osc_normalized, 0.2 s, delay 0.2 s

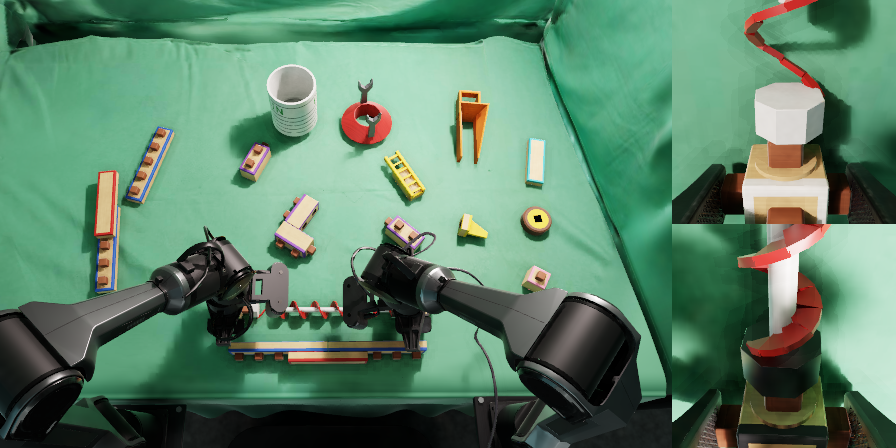R 189 -151 19, -1 -34 -94, 100 -1 -1, 53. L 194 160 23, 0 8 -100, -100 -1 0, 53. Camera 0 0 851, 38 -2 -92, -2 -100 1

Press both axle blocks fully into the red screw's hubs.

[0.006, 0.026, -0.002, 0.014, -0.004, 0.003, 0.76, 0.003, -0.024, 0.000, -0.016, -0.008, -0.002, 0.76]
